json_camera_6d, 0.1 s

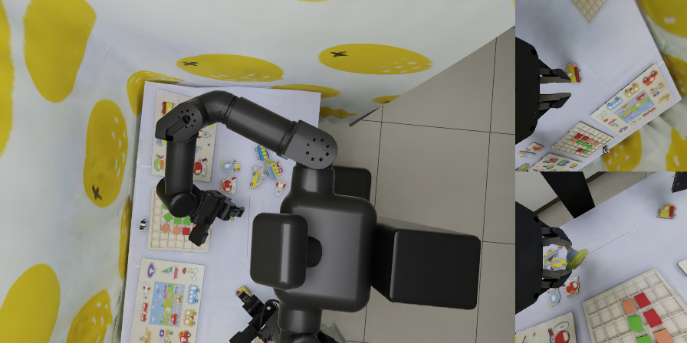R -78 116 1360, 38 5 92, -80 -48 36, 51. L -45 428 1371, -44 -13 89, -55 -74 -38, 22. Camera 1473, 0 -5 -100
{"right": {"position": [-0.078, 0.116, 1.360], "rotation": [-0.467, 0.873, 0.143, -0.796, -0.485, 0.361], "gripper": 0.051}, "left": {"position": [-0.045, 0.428, 1.371], "rotation": [-0.709, 0.655, -0.260, -0.547, -0.744, -0.384], "gripper": 0.022}}

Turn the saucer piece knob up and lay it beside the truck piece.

{"right": {"position": [-0.100, 0.134, 1.346], "rotation": [-0.467, 0.879, 0.093, -0.797, -0.464, 0.386], "gripper": 0.036}, "left": {"position": [-0.044, 0.428, 1.362], "rotation": [-0.691, 0.681, -0.244, -0.528, -0.705, -0.473], "gripper": 0.022}}
